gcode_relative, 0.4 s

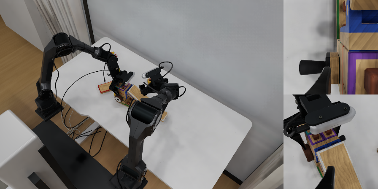R 359 -71 267, 22 78 -59, 96 -28 0, 77. L 337 99 107, 5 -26 -96, -99 -17 -1, 85. Camera -242 -561 1182, 46 40 -79, 66 -75 0

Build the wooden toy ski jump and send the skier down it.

T1 G91 G1 X0.0 Y0.0 Z0.0 A0.0 B0.0 C0.0 S77.3
T2 G91 G1 X-0.8 Y11.0 Z45.4 A-0.1 B-0.1 C0.1 S85.2
